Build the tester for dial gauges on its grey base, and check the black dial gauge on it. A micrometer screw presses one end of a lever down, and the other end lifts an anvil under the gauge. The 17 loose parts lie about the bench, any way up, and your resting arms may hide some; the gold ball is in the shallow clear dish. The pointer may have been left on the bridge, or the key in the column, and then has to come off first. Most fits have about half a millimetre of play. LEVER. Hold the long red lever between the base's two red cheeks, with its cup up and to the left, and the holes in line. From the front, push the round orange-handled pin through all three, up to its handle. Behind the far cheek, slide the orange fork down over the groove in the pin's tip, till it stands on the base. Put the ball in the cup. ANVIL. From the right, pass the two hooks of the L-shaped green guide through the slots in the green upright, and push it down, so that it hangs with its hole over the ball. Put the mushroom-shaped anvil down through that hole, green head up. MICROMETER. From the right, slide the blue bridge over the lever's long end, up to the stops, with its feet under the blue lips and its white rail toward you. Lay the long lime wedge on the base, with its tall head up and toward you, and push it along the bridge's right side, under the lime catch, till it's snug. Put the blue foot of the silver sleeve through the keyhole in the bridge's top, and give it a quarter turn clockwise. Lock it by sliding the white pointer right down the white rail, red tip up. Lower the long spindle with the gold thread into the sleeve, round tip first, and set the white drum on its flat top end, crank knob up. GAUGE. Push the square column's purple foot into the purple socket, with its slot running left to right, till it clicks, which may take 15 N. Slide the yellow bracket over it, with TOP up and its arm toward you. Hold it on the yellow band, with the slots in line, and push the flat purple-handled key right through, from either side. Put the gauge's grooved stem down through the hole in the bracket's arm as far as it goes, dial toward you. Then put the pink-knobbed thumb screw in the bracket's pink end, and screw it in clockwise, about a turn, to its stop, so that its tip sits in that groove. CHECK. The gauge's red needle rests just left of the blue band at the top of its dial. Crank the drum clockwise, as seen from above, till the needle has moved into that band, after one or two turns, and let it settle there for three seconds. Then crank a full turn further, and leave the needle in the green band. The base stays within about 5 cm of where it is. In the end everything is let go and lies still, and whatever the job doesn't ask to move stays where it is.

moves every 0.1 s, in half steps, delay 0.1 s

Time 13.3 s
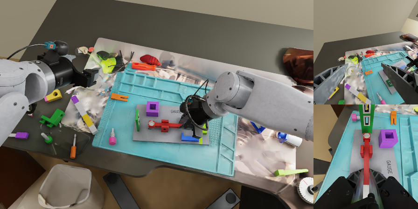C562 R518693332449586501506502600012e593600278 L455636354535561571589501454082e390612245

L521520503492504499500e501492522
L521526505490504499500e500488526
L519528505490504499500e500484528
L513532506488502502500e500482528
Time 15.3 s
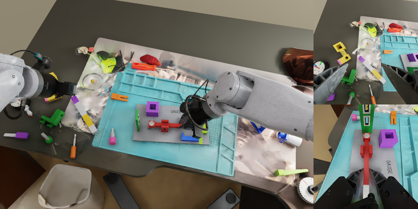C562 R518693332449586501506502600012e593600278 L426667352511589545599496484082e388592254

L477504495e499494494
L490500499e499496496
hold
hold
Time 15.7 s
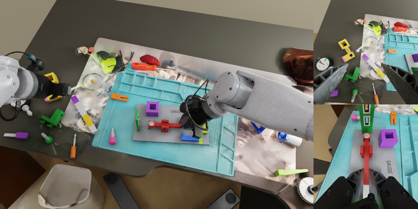C562 R518693332449586501506502600012e593600278 L423668352510589544599496486082e388591253

hold
hold
L506516473495502497500
L513528446493504491500
L513536434491504491500
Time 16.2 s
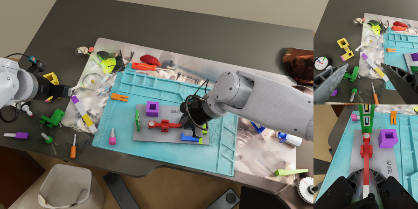C562 R518693332449586501506502600012e593600278 L425670347514590542598492484082e388589251

L509536432489502495465
L513536432488502498465
L513534434488502498478
L513534434486498502495
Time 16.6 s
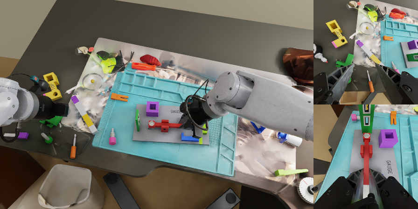C562 R518693332449586501506502600012e593600278 L427677335517592535598489484049e387586247

L513534432486494504500
L517532433487494506500
L515534433485490508500
L516532439487488508500
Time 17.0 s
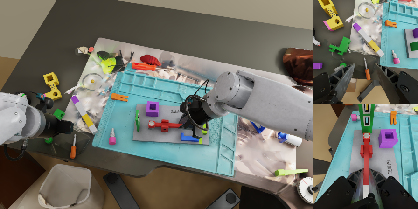C562 R518693332449586501506502600012e593600278 L429683322510596527599492491048e387585245

L515526445489488506500
L513518460490492503500
L510516468493492505500
L508514473495492505500
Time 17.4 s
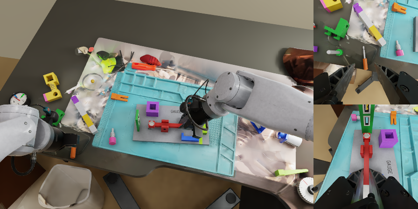C562 R518693332449586501506502600012e593600278 L431687314504598522600496500048e387585246

L510514472494492503500
L507510479494494503500
L506508483496496503500
L506508485496496503500
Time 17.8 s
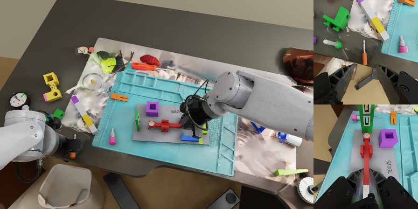C562 R518693332449586501506502600012e593600278 L432689310501598519600498505048e387586247

L506508483496496503500
L506508485496496501500
L504508485496496501500
L503504492
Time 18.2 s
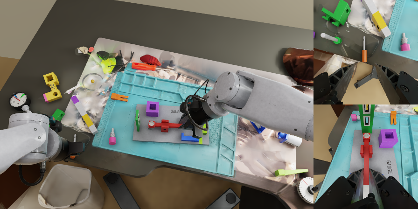C562 R518693332449586501506502600012e593600278 L432691307499599517600500508048e387587247

L503502495
hold
hold
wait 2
L499516504500500500486
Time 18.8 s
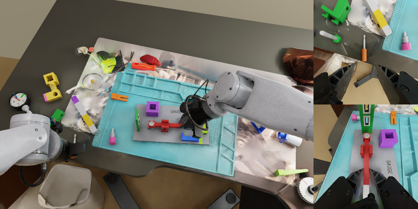C562 R518693332449586501506502600012e593600278 L433691307499599516600500508048e387588248

L497528508498500500486
L497530510498502500491
L499518508
L499516504
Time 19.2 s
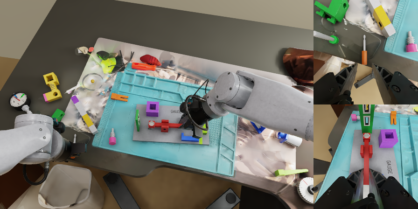C562 R518693332449586501506502600012e593600278 L432696309499599516600500507034e387590250

L498516502
L498516502
L498516502
L498514502
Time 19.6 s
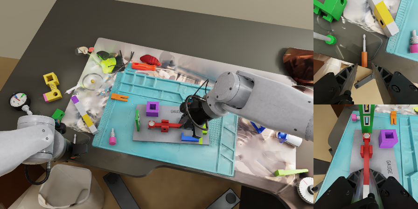C562 R518693332449586501506502600012e593600278 L432699309499599516600500507034e388592252

L500514502
L498512502
L498508502500500500466
L498502502500500500466
